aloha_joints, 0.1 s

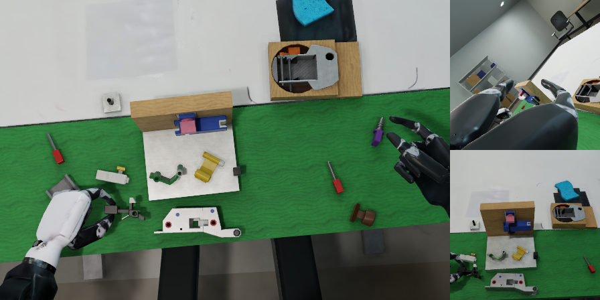R joints -40 -79 49 -29 127 -2 -37, 453 -251 236, 56 82 12, 62 -32 -72, 39, tips 6 92 173, 8 150 188, -6 94 121, -25 98 124, -43 98 120. L joints -4 33 4 -31 28 21 -46, 359 224 54, 0 -70 -71, 100 -5 6, 15, tips 4 119 162, 5 160 167, 14 113 108, 34 116 106, 51 119 104. Camera 306 23 1218, 13 -1 -99, -5 -100 0
[-0.062, 0.585, 0.068, -0.533, 0.486, 0.373, -0.801, 0.16, 0.004, 0.119, 0.162, 0.005, 0.160, 0.167, 0.014, 0.113, 0.108, 0.034, 0.116, 0.106, 0.051, 0.119, 0.104, -0.690, -1.370, 0.864, -0.513, 2.216, -0.043, -0.652, 0.43, 0.006, 0.092, 0.173, 0.008, 0.150, 0.188, -0.006, 0.094, 0.121, -0.025, 0.098, 0.124, -0.043, 0.098, 0.120]

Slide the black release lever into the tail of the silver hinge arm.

[-0.033, 0.508, 0.137, -0.584, 0.551, 0.365, -0.881, 0.00, 0.004, 0.118, 0.162, 0.005, 0.160, 0.167, 0.014, 0.113, 0.108, 0.034, 0.116, 0.106, 0.051, 0.119, 0.104, -0.690, -1.370, 0.864, -0.513, 2.216, -0.043, -0.652, 0.48, 0.006, 0.093, 0.173, 0.008, 0.149, 0.188, -0.006, 0.094, 0.121, -0.025, 0.098, 0.124, -0.043, 0.098, 0.120]
